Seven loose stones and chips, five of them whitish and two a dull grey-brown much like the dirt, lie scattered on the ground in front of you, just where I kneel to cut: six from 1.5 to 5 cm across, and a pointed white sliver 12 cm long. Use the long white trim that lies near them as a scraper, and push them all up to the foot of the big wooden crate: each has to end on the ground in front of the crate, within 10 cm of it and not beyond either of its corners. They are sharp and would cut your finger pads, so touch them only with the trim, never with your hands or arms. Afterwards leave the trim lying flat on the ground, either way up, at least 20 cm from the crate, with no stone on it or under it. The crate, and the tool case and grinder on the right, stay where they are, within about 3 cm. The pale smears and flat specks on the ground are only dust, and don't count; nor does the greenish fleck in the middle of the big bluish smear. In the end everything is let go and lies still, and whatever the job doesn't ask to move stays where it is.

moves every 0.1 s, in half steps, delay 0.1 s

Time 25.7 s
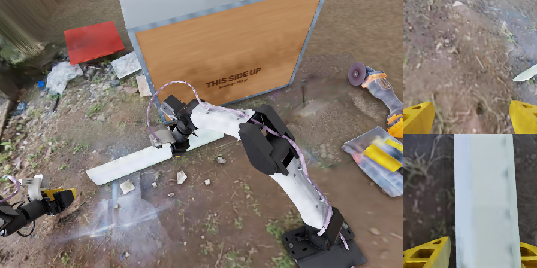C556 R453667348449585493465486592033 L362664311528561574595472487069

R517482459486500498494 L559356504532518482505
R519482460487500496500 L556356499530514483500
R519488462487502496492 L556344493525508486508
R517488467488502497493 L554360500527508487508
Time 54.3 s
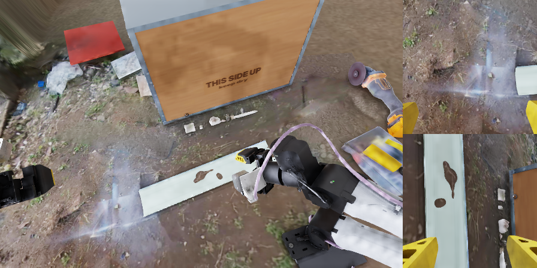C556 R514642315432561541478429567060 L391602292487589545596500529092

done
